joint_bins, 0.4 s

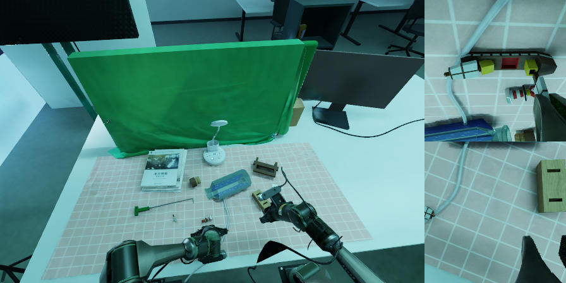R joints 21 60 -42 1 51 -1, 222 -209 160, 40 15 -91, 36 -93 0, 28. L joints -74 97 -53 37 53 82, 191 44 71, 44 5 -90, -7 100 2, 4. Camera -42 31 916, 66 -4 -75, -8 -100 -2

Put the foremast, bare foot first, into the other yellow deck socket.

128 128 128 128 128 128 74 129 132 130 131 123 124 0
